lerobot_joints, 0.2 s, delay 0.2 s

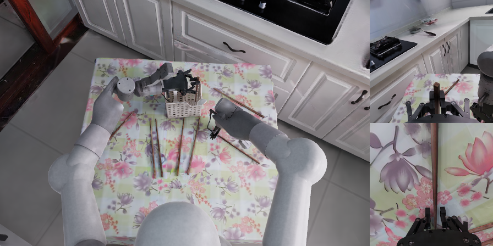R joints 92 16 -128 -58 -97 -51 -28, 526 -127 12, 5 7 -100, -82 57 0, 17. L joints -74 20 76 -45 -60 -5 -51, 626 -31 268, 28 -94 -18, -96 -26 -15, 8. Camera 39 1 1243, 40 0 -92, 2 -100 1
{"right_j1.pos": 92.4, "right_j2.pos": 15.6, "right_j3.pos": -128.5, "right_j4.pos": -57.8, "right_j5.pos": -97.4, "right_j6.pos": -50.6, "right_j7.pos": -28.1, "right_grip.pos": 24, "left_j1.pos": -73.6, "left_j2.pos": 20.0, "left_j3.pos": 75.7, "left_j4.pos": -45.0, "left_j5.pos": -60.3, "left_j6.pos": -5.0, "left_j7.pos": -51.0, "left_grip.pos": 12}

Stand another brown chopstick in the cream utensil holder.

{"right_j1.pos": 91.8, "right_j2.pos": 15.3, "right_j3.pos": -128.6, "right_j4.pos": -57.2, "right_j5.pos": -97.7, "right_j6.pos": -50.2, "right_j7.pos": -28.1, "right_grip.pos": 24, "left_j1.pos": -72.8, "left_j2.pos": 19.8, "left_j3.pos": 76.1, "left_j4.pos": -44.5, "left_j5.pos": -60.0, "left_j6.pos": -5.8, "left_j7.pos": -50.9, "left_grip.pos": 0}
